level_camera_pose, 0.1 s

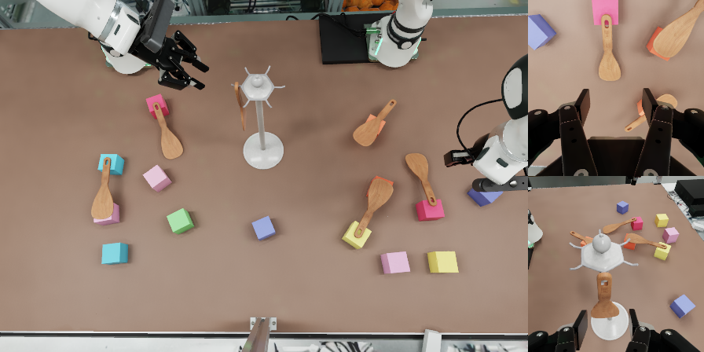R -174 645 466, 70 71 -12, -14 -3 -99, 49. L 480 776 287, 3 99 16, -100 3 -4, 59. Camera 1079, -3 95 31, 100 3 0
R457661367570571488486497401049 L620694322503599516400503496059

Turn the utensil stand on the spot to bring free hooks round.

R459655367556581482477495403066 L622705321501598518400501498060
